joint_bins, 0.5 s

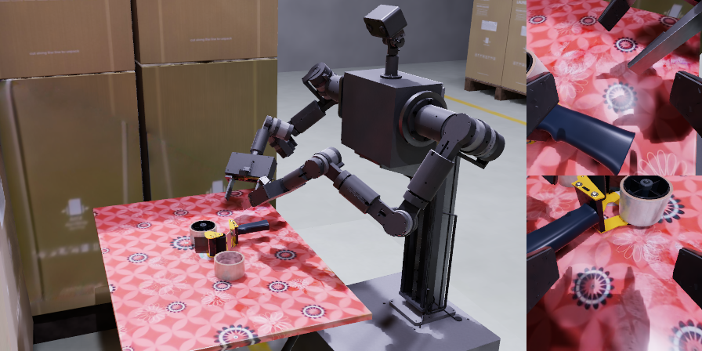R joints 135 -66 27 110 29 -63 -148, 530 -147 95, 56 51 -65, 66 -75 -2, 86. L joints -118 -97 145 -96 -30 63 7, 512 -54 118, 24 -78 -58, -95 -32 4, 86. Torso joints 503. Base. Camera 1224 1561 847, -39 -85 -34, -91 41 0

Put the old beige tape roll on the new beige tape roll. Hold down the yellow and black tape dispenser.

128 128 128 128 128 128 128 255 128 128 128 128 128 128 128 255 128 149 129 130
